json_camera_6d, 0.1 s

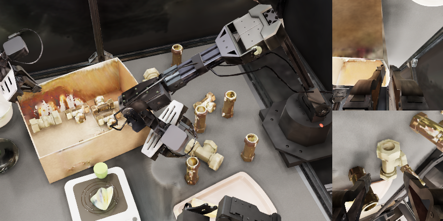R 56 88 1156, 66 45 60, 52 -85 6, 51. L -342 -63 1213, 60 21 77, -47 -69 55, 6. Camera 1022, 0 -63 -77
{"right": {"position": [0.056, 0.088, 1.156], "rotation": [-0.542, -0.272, 0.795, 0.521, -0.851, 0.064], "gripper": 0.051}, "left": {"position": [-0.342, -0.063, 1.213], "rotation": [-0.646, 0.695, 0.314, -0.471, -0.687, 0.553], "gripper": 0.006}}

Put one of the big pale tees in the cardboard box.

{"right": {"position": [0.056, 0.088, 1.157], "rotation": [-0.540, -0.272, 0.797, 0.518, -0.853, 0.060], "gripper": 0.052}, "left": {"position": [-0.345, -0.057, 1.216], "rotation": [-0.663, 0.685, 0.301, -0.461, -0.691, 0.557], "gripper": 0.000}}
